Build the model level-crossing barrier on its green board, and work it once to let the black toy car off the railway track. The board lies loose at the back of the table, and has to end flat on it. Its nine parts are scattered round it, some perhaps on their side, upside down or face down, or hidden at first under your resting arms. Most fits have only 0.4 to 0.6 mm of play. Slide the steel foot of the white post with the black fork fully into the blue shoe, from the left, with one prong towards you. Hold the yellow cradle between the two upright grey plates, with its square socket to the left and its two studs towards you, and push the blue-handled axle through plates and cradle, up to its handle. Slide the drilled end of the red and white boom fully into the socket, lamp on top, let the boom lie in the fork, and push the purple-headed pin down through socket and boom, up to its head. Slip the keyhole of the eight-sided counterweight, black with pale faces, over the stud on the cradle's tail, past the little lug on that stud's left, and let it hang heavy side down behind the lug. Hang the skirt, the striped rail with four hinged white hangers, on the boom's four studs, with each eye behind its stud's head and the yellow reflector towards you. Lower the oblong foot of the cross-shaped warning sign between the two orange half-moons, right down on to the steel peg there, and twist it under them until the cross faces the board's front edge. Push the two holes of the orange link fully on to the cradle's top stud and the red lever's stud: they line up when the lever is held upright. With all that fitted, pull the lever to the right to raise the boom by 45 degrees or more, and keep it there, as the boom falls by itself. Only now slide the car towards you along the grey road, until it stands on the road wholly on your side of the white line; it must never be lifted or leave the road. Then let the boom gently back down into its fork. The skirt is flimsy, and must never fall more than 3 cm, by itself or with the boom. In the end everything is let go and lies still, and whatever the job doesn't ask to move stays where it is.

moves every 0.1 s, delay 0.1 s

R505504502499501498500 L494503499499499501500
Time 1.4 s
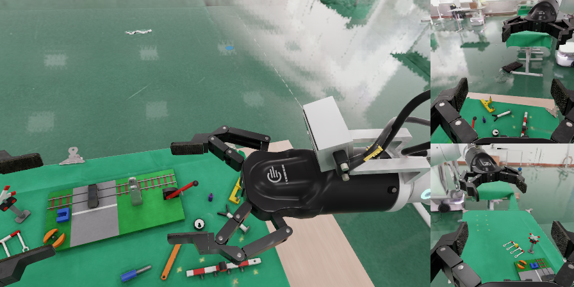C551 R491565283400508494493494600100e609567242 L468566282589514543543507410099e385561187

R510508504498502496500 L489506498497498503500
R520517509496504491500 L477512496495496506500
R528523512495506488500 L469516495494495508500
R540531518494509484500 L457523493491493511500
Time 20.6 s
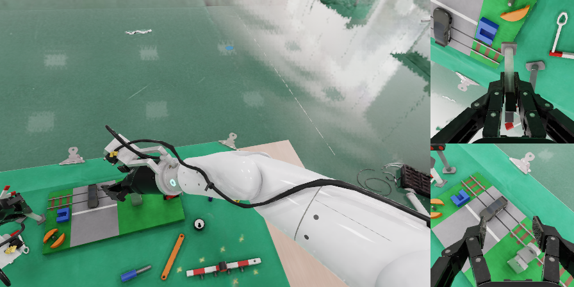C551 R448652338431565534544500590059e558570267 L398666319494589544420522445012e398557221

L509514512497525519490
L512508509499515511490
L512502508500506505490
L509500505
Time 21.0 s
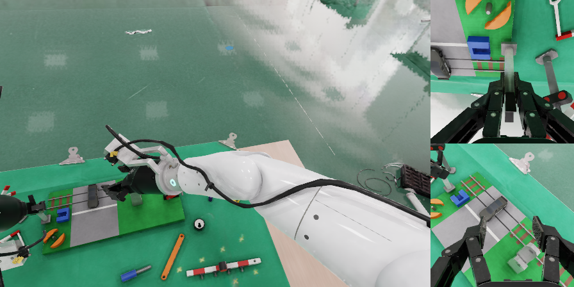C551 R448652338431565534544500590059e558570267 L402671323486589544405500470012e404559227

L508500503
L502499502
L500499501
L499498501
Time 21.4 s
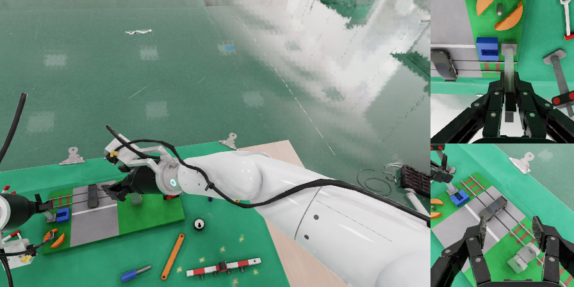C551 R448652338431565534544500590059e558570267 L404671323486589544404499471012e406560229

L499498501
L499499501
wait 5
L501501501
hold
L501501501
L501501501
L502501501
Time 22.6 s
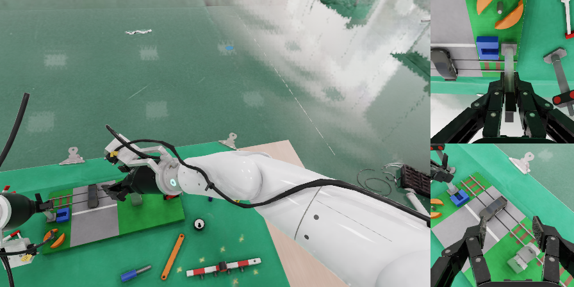C551 R448652338431565534544500590059e558570267 L404671324486589544404499471012e406560229

L503501501
L503501501
L503501501
L502500500
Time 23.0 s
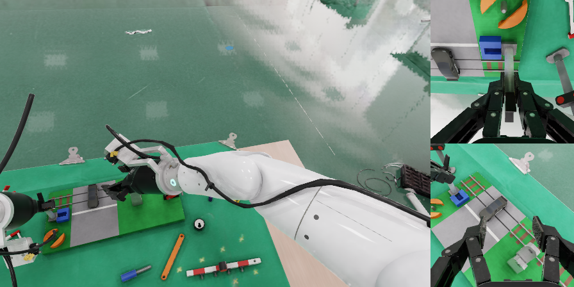C551 R448652338431565534544500590059e558570267 L405671324486588544404499471012e407560229

L503500500
L505500501
L504500501
L503500501
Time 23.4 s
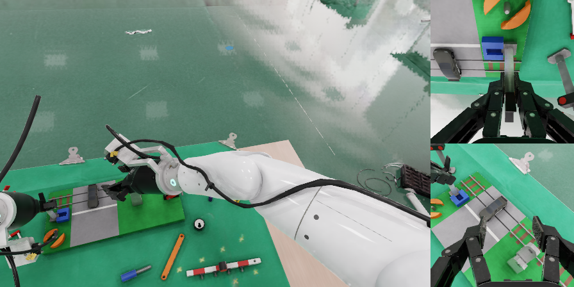C551 R448652338431565534544500590059e558570267 L406671324486589544404499471012e407560230

hold
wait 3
L502500501
L504500502
L506500502
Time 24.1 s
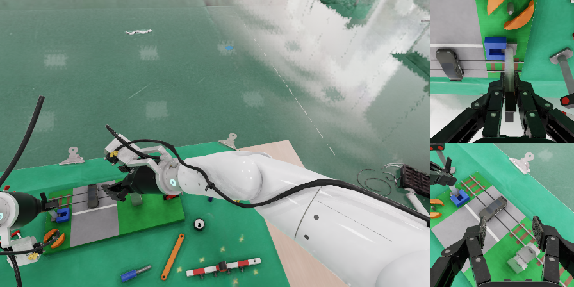C551 R448652338431565534544500590059e558570267 L407671325486589544404499471012e408560230

L506500502
L506499502
L508499503
L508500503
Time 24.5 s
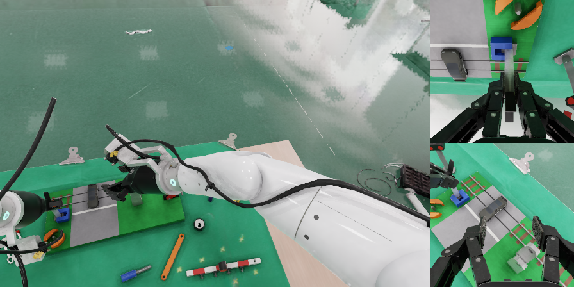C551 R448652338431565534544500590059e558570267 L409671325486589544404499471012e409560231

L507500502
L503500501
hold
hold
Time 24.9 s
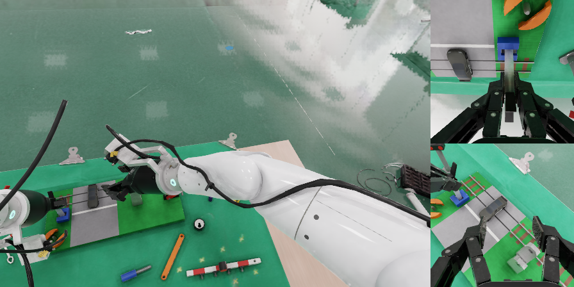C551 R448652338431565534544500590059e559570267 L411671326486589544404499471012e410560232

hold
R507500500501500501478 L501500501500500500521
R513499501502500502477 L501500501500500500521
R528501501503501502484 L501500500500501500518
R536500501504502503500 L499500499500500500505
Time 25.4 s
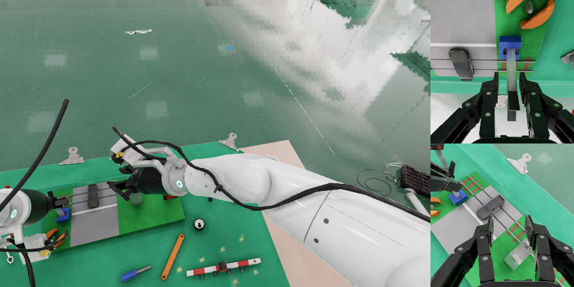C551 R452652338430563535544498590039e563571266 L412671326486588544404499471029e410560232

R551503502506504502500 L499498498
R559505502506505502500 L500496496
R565508502506507502500 L499492494
R566509503505510503500 L499489494
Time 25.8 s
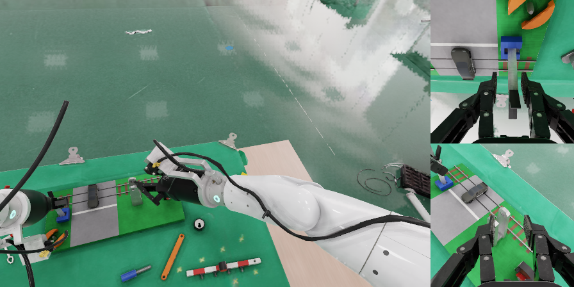C551 R467651339430557542546492588038e579574260 L412670326486588545404500471031e410560232

R564512501504511502500 L499486493
R564513500502513502500 L500485492
R562514500500514502500 L499486492
R562516500499514502500 L498488493
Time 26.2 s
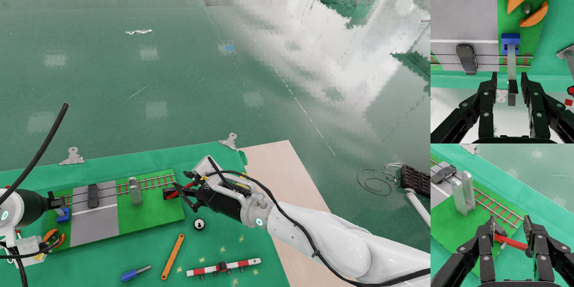C551 R492654340435551556560490579038e595578247 L413665323486588544404500471031e406558230

R561519500497515502500 L498491495
R560521500494516503500e516501477 L498493497
R559523500492517502500 L499496498
R559524501491517501500 L499498499
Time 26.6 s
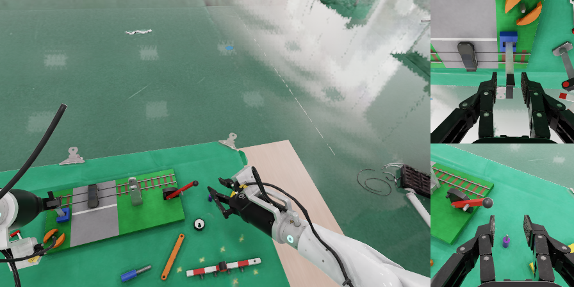C551 R519662341447552567577497564038e603577237 L413662321486588544404499471031e404556229

R557525503491518500500e510475518
R555523506491519499500e505477521
R549518510493518498500
R542517510494515498500
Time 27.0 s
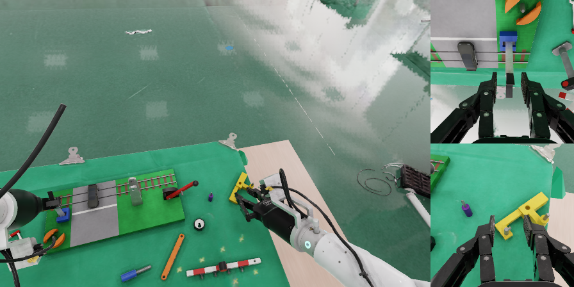C551 R541672342463560571590502544038e607571240 L413661321486588544404499471031e404556229

R521511506496508499500
R513507504498505500500
R505504502
R501502500
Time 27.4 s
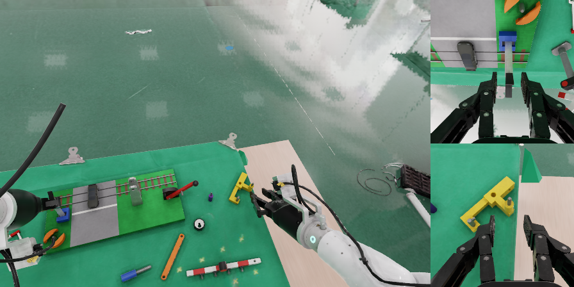C551 R550676344473564572594502534038e606569243 L413661321486588544404499471031e404556229

R498501499
R497501499
R497501499
R498501498
R499500499
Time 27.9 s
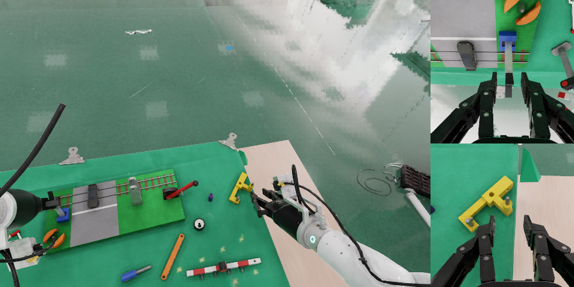C551 R551676344473564572594503533038e605570243 L413661321486588544404499471031e404556229

hold
hold
hold
R499502502
R498504504
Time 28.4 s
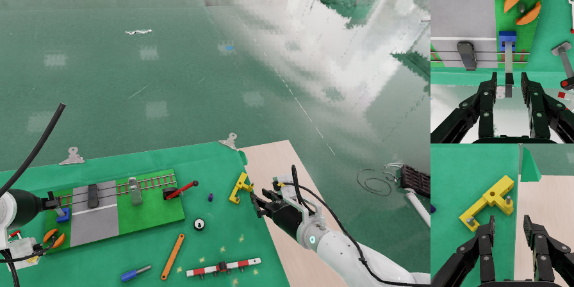C551 R551677344473564572594503533038e605570243 L413661321486588544404499471031e404556229

R496506508
R494508510501500500500
R494509510
R494510507
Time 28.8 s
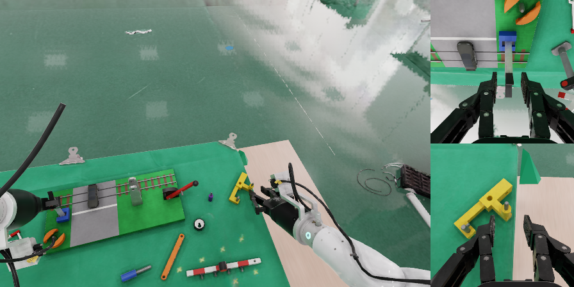C551 R550679348473564572594502533038e602573244 L413661321486588544404499471031e404556229

R495509507
R495508507
R495507506
R495506504
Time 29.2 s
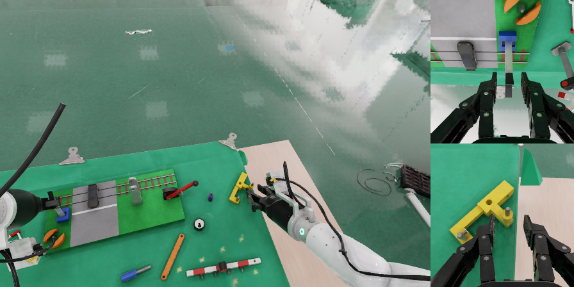C551 R549682351473564572594502533038e599576244 L413661321486588544404499471031e404556229

R497504502
R498502500
hold
hold
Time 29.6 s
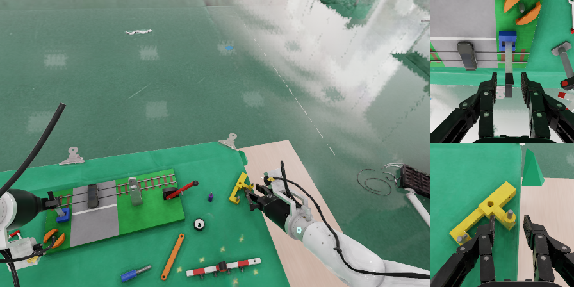C551 R548683352473564572594502533038e597578244 L413661321486588544404499471031e404556229

R500500500500501500468
R500500500500501500468
R499499500500500500478
R500499501500500500492
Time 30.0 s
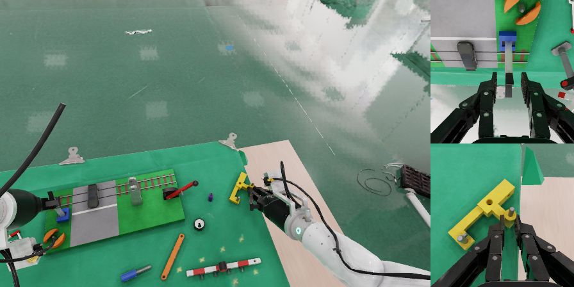C551 R548683352474564572594502533014e597577245 L413661321486588544404499471031e404556229

R500499501500500500492
R501499501500500500492
hold
hold
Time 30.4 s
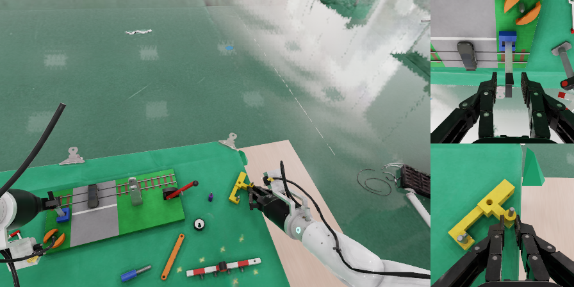C551 R548683352473564572594502533014e597577245 L413661321486588544404499471031e404556229

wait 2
R500497500 L503502495499497497507
R500494500 L507504491498493493507
R500487501501499499490 L514509482496487487505
R500483501502497498490 L519512475495481482500
R494477501505490493490 L527516468493474475500
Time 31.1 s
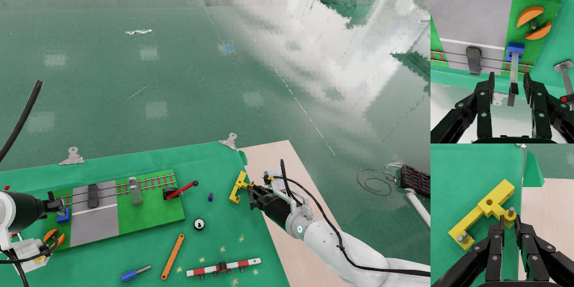C551 R547680351473564572594501535014e599574246 L417663317492591540410511458038e403556228

R490472500508483489490 L533517466491470471500
R477464497512477486490 L536517466489467469500
R469459495514473484490 L538516468489465469500
R456458493516471484490 L538515469487465469500
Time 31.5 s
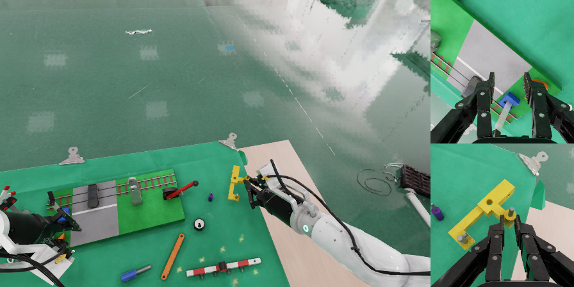C551 R540668350464560571580480557014e604568247 L431669304516594530447534422038e401560223

R453457494518471484490 L538516470486466469500
R448462491518471484490 L538514472484465470500
R446465491519472484490 L538514471482465471500
R443468492521473485490 L533511476484471476500
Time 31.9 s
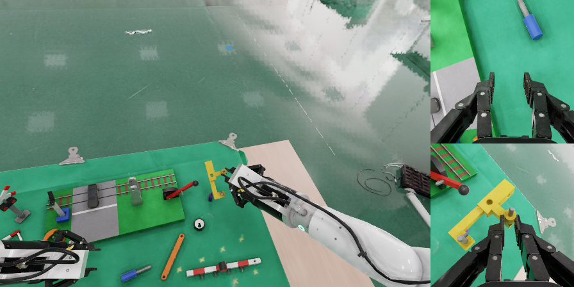C551 R521652347448553567543448574014e605562249 L447674292542587525506525403038e400568215

R439472491522474485490e488504510 L528511479486476480500
R436478489523474484490 L519507486490483486500
R434479490523475486490 L513506491493489491500
R434482491526475484490 L507502497497495495500
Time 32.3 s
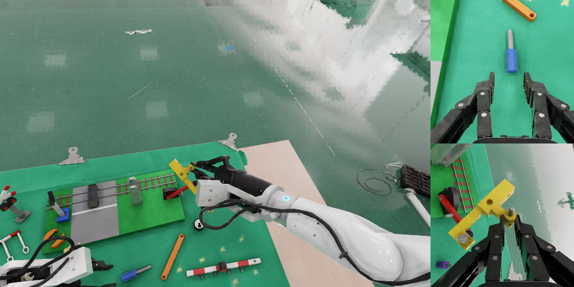C551 R497642344436546561502421561014e600562254 L457678285555579526539503408038e401574210

R434485490528474483490 L504502498
R437489490528475483490 L501501499
R441492491531476481490e468510513 L502501499
R456502492528480483490e473510509 L501501499
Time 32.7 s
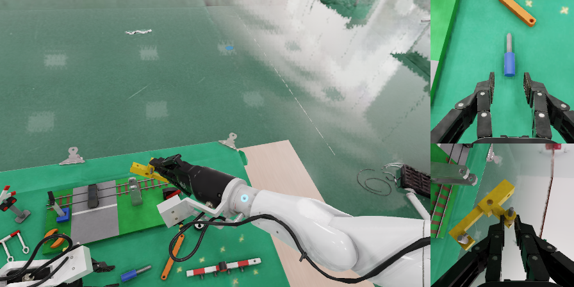C551 R476637341427541555468409526014e591564261 L458678284557578526542500409038e402574210

R468510492522484485490
R484515494514489489490
R490511497506495496490
R496509499504498498490e492505500
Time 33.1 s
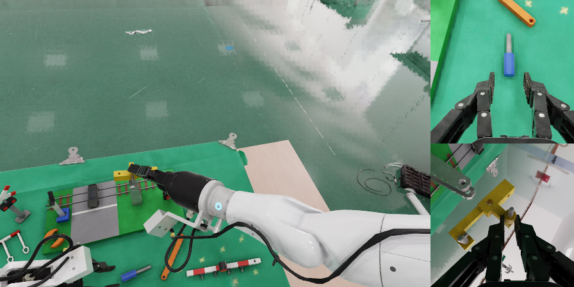C551 R463640339423540550448416488014e581566264 L458678284557578526542500409038e402574210

R497507498
R498505498
R498502499
R498500499
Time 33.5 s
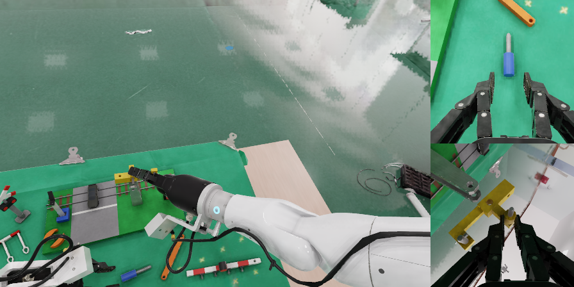C551 R463643339423540550446417484014e579568264 L458678284557578526542500409038e402575210

R498499499
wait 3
L502503501
L504505502
L507508503
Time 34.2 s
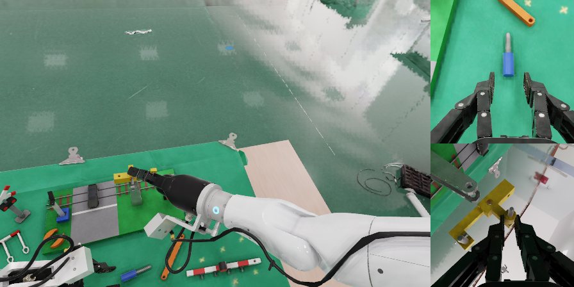C551 R462643339423540550446417484014e579568264 L458679284557578526541499409038e403575210

L507511504
L507512504500499501500
L507511504
L507510504
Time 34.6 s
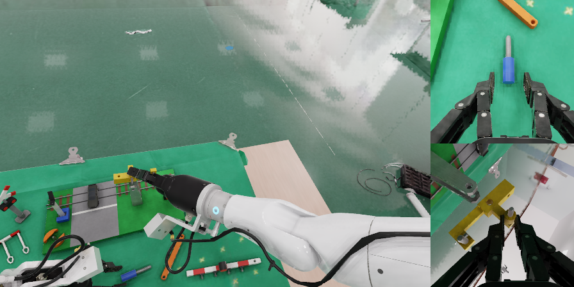C551 R462643338423540550446417484014e579568264 L461682286557578526542500409038e406577212

L507510503
L505508503
L503506502
L501504502
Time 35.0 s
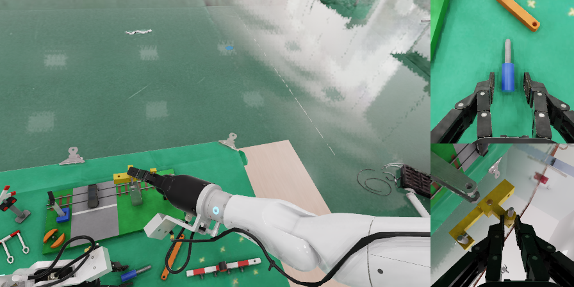C551 R462643338423540550446417484014e579568264 L464686286557578526542500409038e408578213

L500501502
hold
L498500502
L498500501
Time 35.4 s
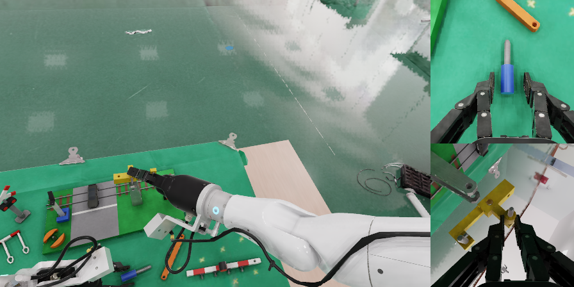C551 R462643338423540550446417484014e579568264 L465686287557578526542500409038e409578214

L498500501
hold
hold
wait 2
L500500500500500500468
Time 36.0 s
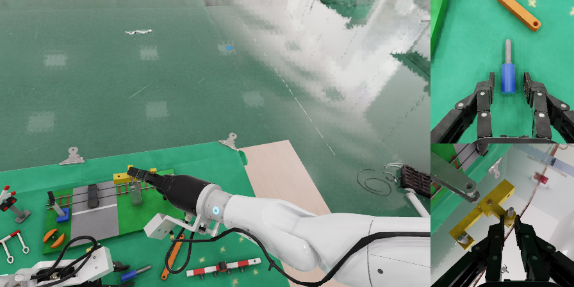C551 R462643338423540550446417484014e579568264 L464686287557578526542500409038e409578214

L500500500500500500468
L500500500500500500478
L500500500500500500491
L500500500500500500491
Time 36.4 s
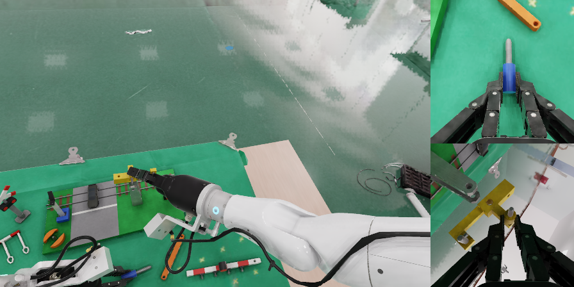C551 R462643338423540550446417484014e579568264 L464686287557578526542500409016e409578213

L500500500500500500491
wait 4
L500497500
L500493500
L500489501500499499490
L501487501499498499490
L502483504498489493490
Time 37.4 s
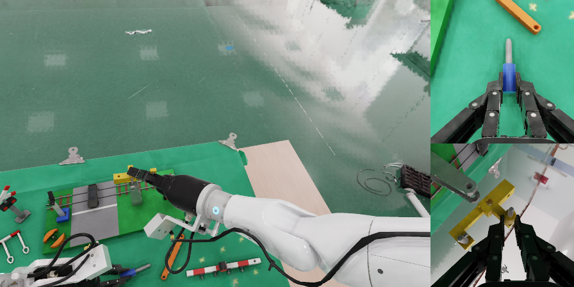C551 R462643338423540550446417484014e579568264 L464683287556578527544499410016e407578211

L503481508498481488490
L501481514496471482490
L504478521495465478490
L506478526494463476490
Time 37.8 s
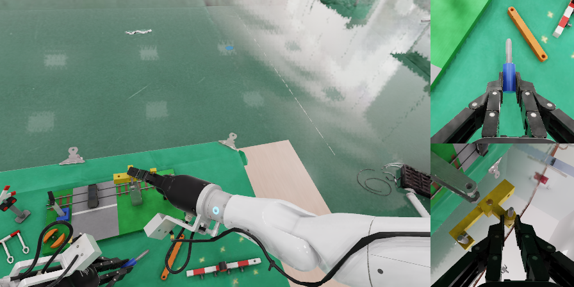C551 R462643338423540550446417484014e579568264 L465676292560568542568484429016e404581201

L506479528494464475490
L506480529493465474490
L507480529493466472490
L507481529494467471490
